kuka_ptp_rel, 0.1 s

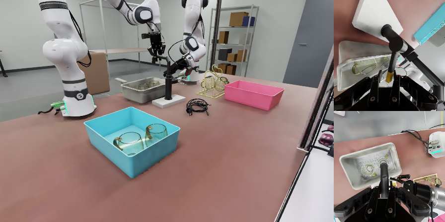R joints 39 -6 42 -128 6 131 -92, 76 17 277, 3 14 -99, 17 98 14, 27. L joints 1 -1 -62 -155 -114 129 11, 123 41 178, -32 -83 -45, 63 -54 56, 36. Camera 990 -823 429, -64 65 -40, 71 70 1

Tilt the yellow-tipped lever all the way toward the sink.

R: GRIP(27.9)
L: PTP_REL {A1 0.09, A2 -0.05, A3 -0.06, A4 -0.06, A5 -0.43, A6 -0.27, A7 0.29}
L: GRIP(36.1)
